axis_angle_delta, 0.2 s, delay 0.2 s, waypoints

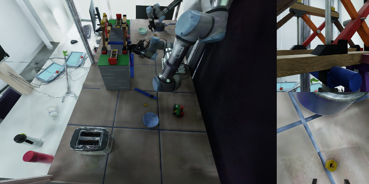R 225 -663 74, -31 -1 -95, -86 44 27, 46. L 542 81 308, 90 -44 1, -44 -90 0, 20. Camera 384 1118 1019, 2 -57 -82, -100 -5 1

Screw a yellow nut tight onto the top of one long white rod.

right position: -0.4 -0.2 -0.2; rotation: 0.12 -0.36 0.93 5.6; gripper: 4.6
left position: 0.0 -0.1 0.0; rotation: 0.14 0.84 0.53 0.6; gripper: 0.0
